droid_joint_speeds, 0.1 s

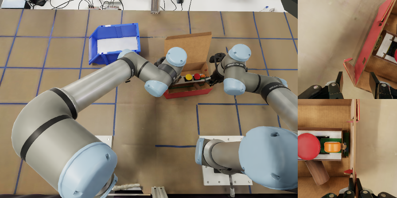R joints 78 -93 132 -130 -90 -19, 402 -313 93, -1 0 -100, 14 -99 0, 6. L joints -126 -105 -106 -59 91 -66, 365 -55 123, -1 1 -100, 50 -87 -1, 45. Camera 28 52 959, 31 -1 -95, 0 -100 1

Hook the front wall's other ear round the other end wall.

[0.00, 0.00, 0.00, 0.00, 0.00, 0.00, 1.00, 0.00, 0.00, 0.00, 0.01, 0.01, -0.04, 0.46]
